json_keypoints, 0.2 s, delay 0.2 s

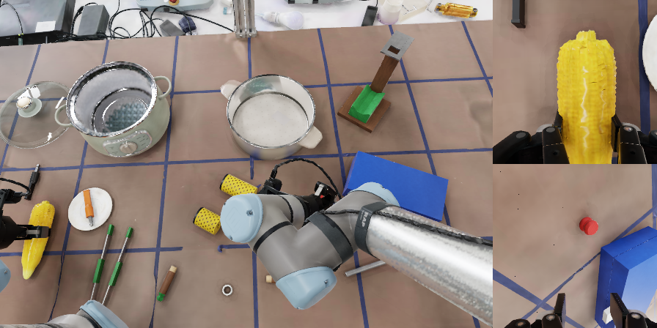R 368 -181 82, 21 -64 -74, 78 -36 52, 45. L 359 546 23, 21 -1 -98, -2 -100 0, 40. Camera 174 -15 800, 41 3 -91, -2 -100 -5
{"right": {"points": [343.6, -104.5, 171.2, 343.2, -169.5, 65.3, 393.4, -192.6, 99.0]}, "left": {"points": [334.5, 546.6, 140.5, 358.5, 515.3, 23.2, 359.8, 575.7, 22.9]}}

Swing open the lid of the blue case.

{"right": {"points": [308.3, -234.5, 163.3, 332.9, -306.6, 65.1, 375.1, -324.9, 110.2]}, "left": {"points": [335.2, 546.4, 140.2, 359.8, 535.5, 22.8, 360.2, 555.5, 22.7]}}
